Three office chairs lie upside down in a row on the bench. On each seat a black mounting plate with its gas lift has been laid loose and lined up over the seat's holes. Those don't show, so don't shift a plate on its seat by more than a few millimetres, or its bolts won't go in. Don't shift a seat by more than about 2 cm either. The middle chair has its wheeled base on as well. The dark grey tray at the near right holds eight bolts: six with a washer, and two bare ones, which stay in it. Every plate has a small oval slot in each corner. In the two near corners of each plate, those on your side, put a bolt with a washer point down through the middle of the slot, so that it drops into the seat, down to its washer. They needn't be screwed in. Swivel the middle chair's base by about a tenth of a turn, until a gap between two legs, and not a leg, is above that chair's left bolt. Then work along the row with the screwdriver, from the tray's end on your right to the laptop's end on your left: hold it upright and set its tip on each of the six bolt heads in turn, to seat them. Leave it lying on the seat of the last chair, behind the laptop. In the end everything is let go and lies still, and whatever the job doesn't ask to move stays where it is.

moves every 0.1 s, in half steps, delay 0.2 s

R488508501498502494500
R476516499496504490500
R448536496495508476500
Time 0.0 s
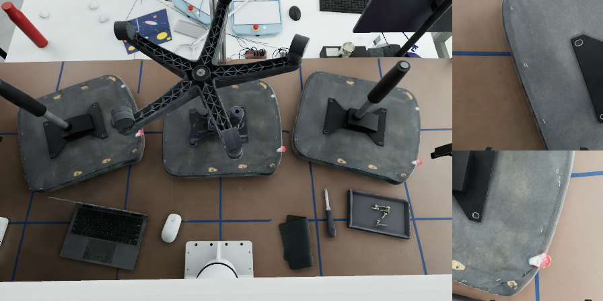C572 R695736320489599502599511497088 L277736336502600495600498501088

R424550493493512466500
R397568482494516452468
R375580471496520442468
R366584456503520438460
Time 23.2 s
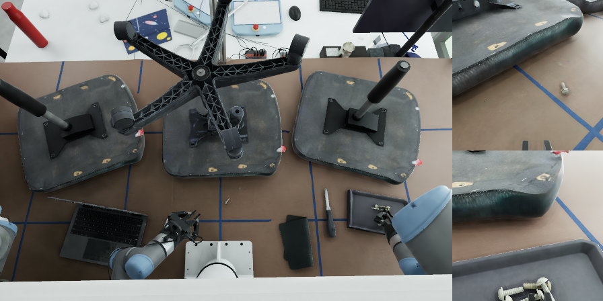C572 R663780276525574562592500462013 L470775274548566557577500436019

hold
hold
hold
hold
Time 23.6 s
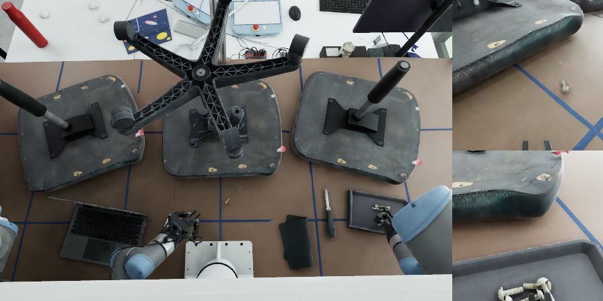C572 R663780276525574562592500462013 L470775274548566557577500436019

L512496501
L524490505
L556480510
L583470517
L607472522498502502500
L621474527
L609492527
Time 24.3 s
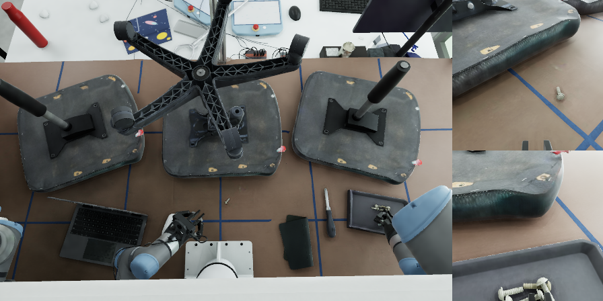C572 R663780276525574562592500462013 L475774274548566557577500436019

L591510526
L565520521
L541528516
L524522511
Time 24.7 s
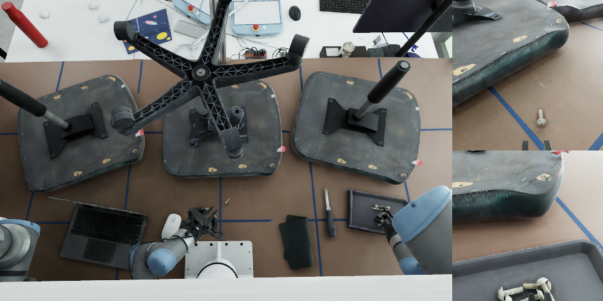C572 R663780276525574562592500462013 L488772277548567557576500435019

L512516507
L506508504
L502504502
hold
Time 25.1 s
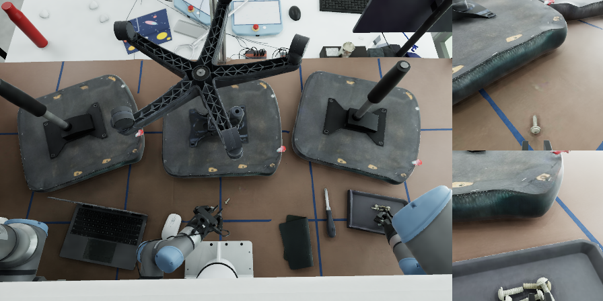C572 R663780276525574562592500462013 L492775279548567557576500435019

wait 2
L506504508
L513508513
L525516529
L536524541
L540528542
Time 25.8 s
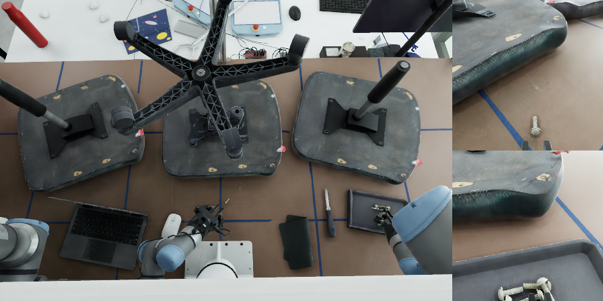C572 R663780276525574562592500462013 L493776280548567557576500435019

L538530540
L529526533
L521520523
L513514513
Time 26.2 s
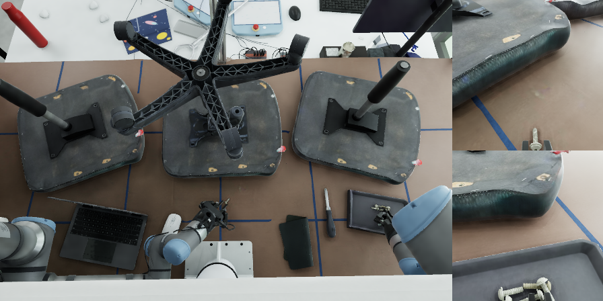C572 R663780276525574562592500462013 L497779285548567557576500435019

L506508508
L504504504
hold
hold
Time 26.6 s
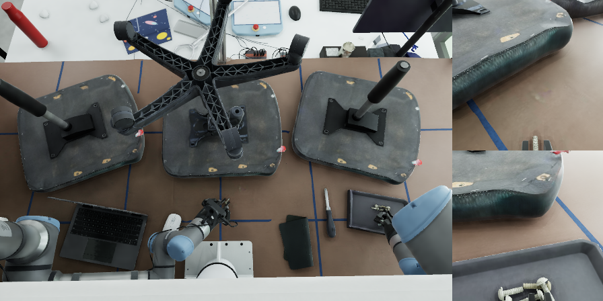C572 R663780276525574562592500462013 L499781287548567557576500435019

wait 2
L500502500500502500500
hold
L500504500
L500504502
L500504502
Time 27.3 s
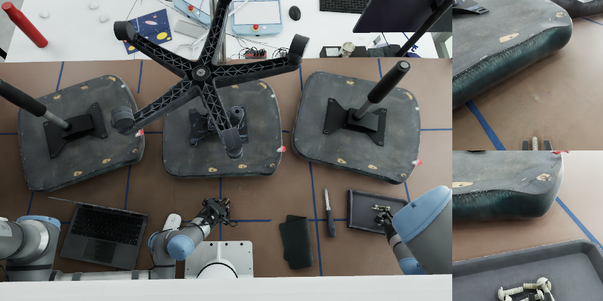C572 R663780276525574562592500462013 L500781287548567556576500435019

L502504502
L502504502
L502504502
L502504502
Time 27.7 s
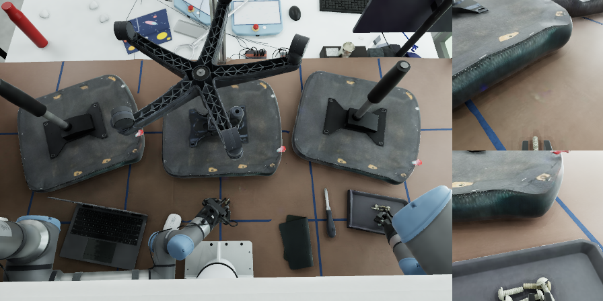C572 R663780276525574562592500462013 L500782287548567556576500435019

L502506502
L502506502
L502506500
L502504500
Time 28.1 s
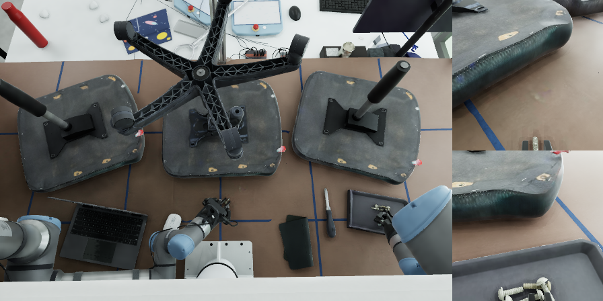C572 R663780276525574562592500462013 L500782287548567556576500435019

L502504500
L502504502
L502504502
L500506502
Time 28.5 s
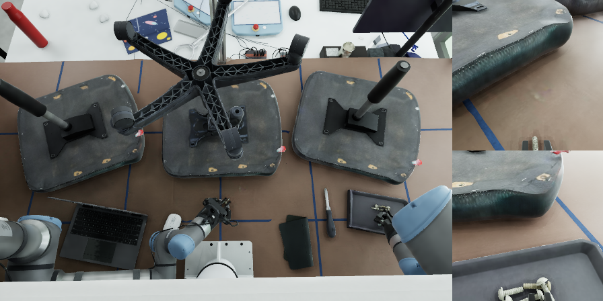C572 R663780276525574562592500462013 L500783287548567556576500435019

L500506502
L500500500
hold
L498498500
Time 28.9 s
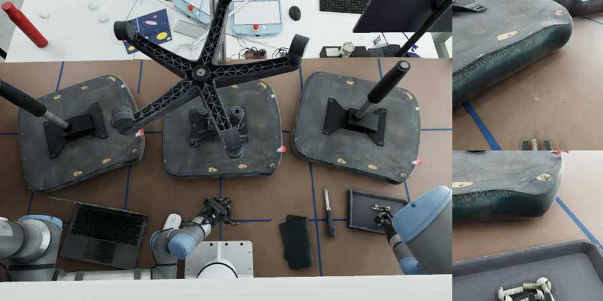C572 R663780276525574562592500462013 L501783288549567556576500435019

L498496498
L498494498
L500494498
L500494500
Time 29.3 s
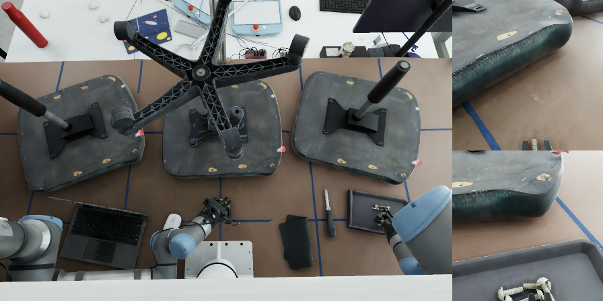C572 R663780276525574562592500462013 L501783288548567556576500435019

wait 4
L498500498
L496500498
L494502496
L494502496500498498500
L494502496500498498481
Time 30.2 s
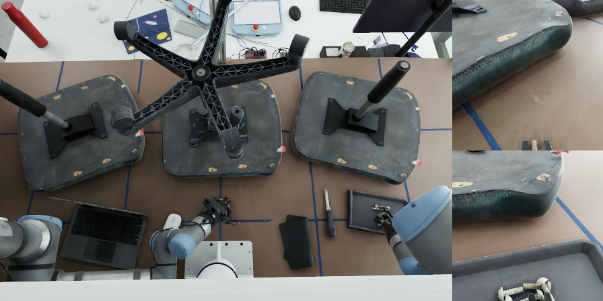C572 R663780276525574562592500462013 L501782288548567556576500435019

L496500496500500498481
L498500496500500498481
hold
L500500498500500500488
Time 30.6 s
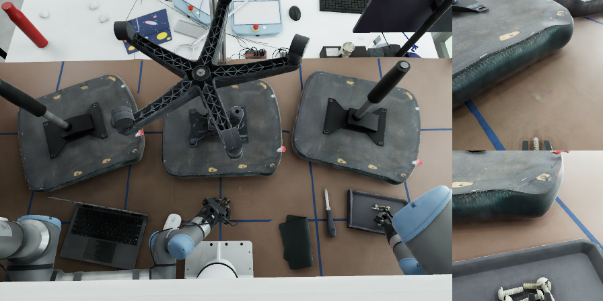C572 R663780276525574562592500462013 L500782288548567556576500435016

L502500498500500500488
L502500500500500500488
L500500500
hold
R500494500 L500496500
R500490500 L500492500
R498470498 L498472498
R498452496 L494454496
R476436493498492496490 L474430499494494502490
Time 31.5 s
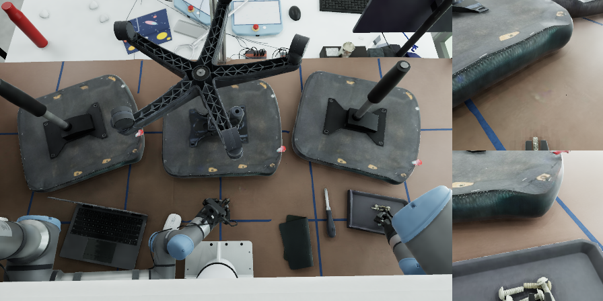C572 R663780276525574562592500462013 L500782287549567556576499435013

R454422490498484494490 L454412502488488502490
R409428490496468488490 L414404512474476503490
R371436489493456484490 L381402521462466506490
R331454489491442480490 L343408533450454506490
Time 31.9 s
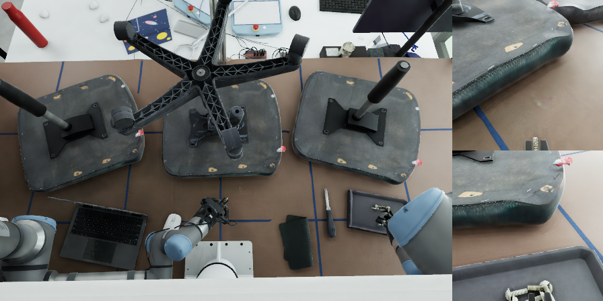C572 R660773275524574562593499464013 L497775287547568556577499437013

R301468490489432476490 L315418540442444506490
R281478491487426477490 L294430543438440505490
R269482492487420475490 L282440543436436503490
R262486494485418475490 L274450543436438499490
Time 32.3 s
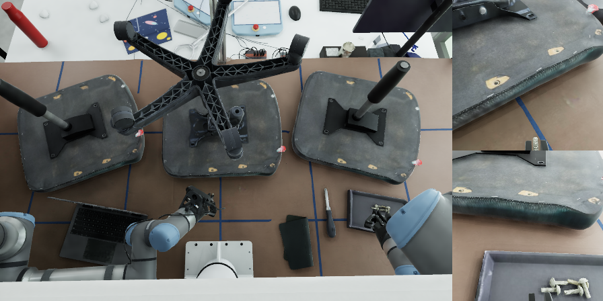C572 R642767274516575564599491486013 L481764290537579549587490451013

R260486494485414475490 L272456544438438497490
R258486496485412477490 L272462544440440497490
R258488496483408477490 L272466544442440494490
R256488498483404479490 L272466542442442494490
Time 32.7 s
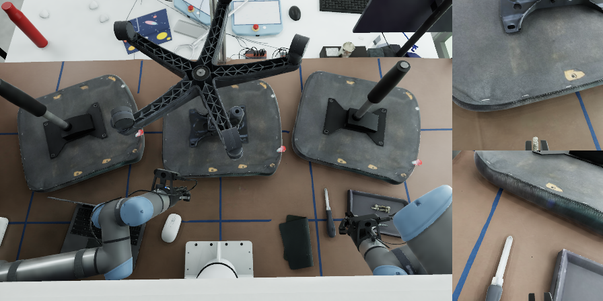C572 R614766272503579562596480520013 L454758296526590534596481479013

R254490498481400481490 L272466542444442494490
R254492498481396483490 L271464540446440492490
R254494498479392485490 L271462536448440492490
R256496498478390491490 L269462530450438492490
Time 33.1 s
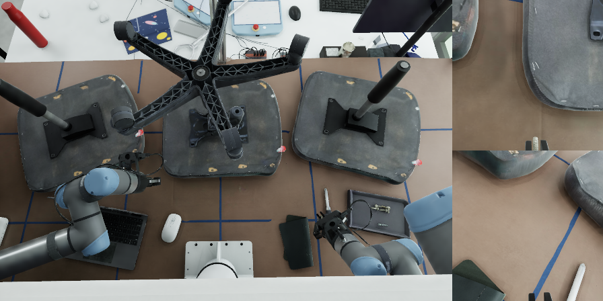C572 R586765271489584554579475556013 L427754302521596518597477508013

R262498500478388495490 L269462526450438492490
R270500500476388501490 L269462518452436492490
R278502499476388503490 L268464514454436490490
R288504501476390507490 L268470510455436488490
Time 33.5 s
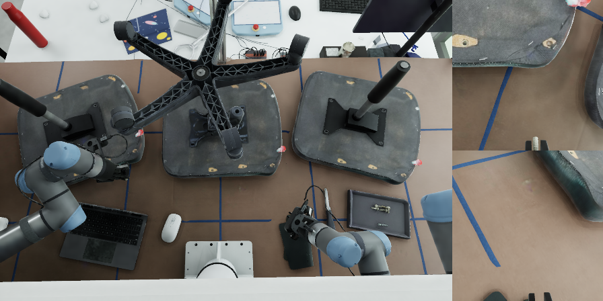C572 R558766271473589536545479586013 L400750306522598502591479536013

R296504501474390511490 L268476508457436486490
R304508502475390513490 L270482514459440484490
R308510504473392515490 L271488518459442484490
R312512508473392519490 L275494535463446482490
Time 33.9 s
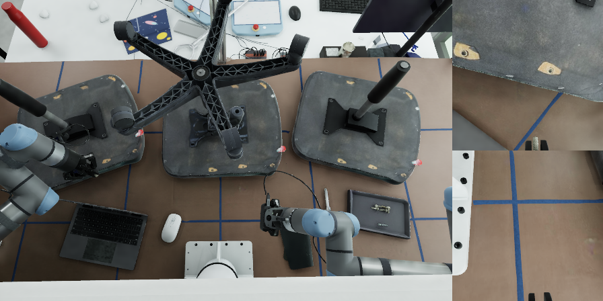C572 R532767270460591511502489599013 L372746308527596490577485562013

R316514510473392521490 L278500549465448481490
R320514512471394523490 L289502577469454481490
R322512511471394525490 L300502598473458481490
R340518511473404527490 L321510616477464483490
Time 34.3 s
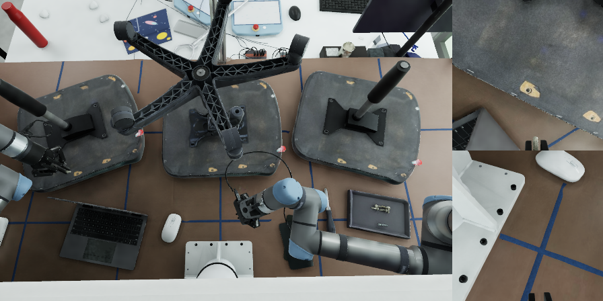C572 R509769270456588481458499591013 L345746311536592482560492580013

R354526510475414527490 L341516625481470485490
R388538509479434523490 L375534613486476489490
R414552508483450519490 L404550598490482492490
R446554506489468512490 L439562569492488494490
